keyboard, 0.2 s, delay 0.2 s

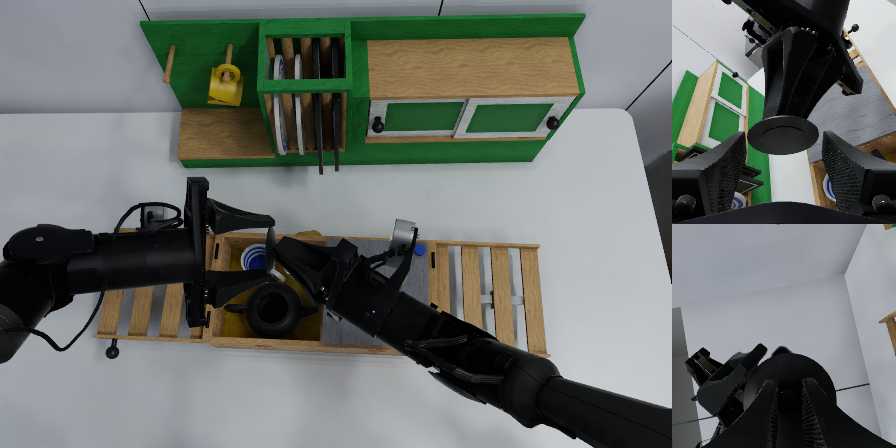R -55 558 173, -83 7 55, -4 98 -18, 13. L -86 559 177, 89 41 21, -10 63 -77, 59. Camera 799, 0 94 35, 100 0 0

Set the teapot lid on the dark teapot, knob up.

R> x9 L> a11 w1 z11
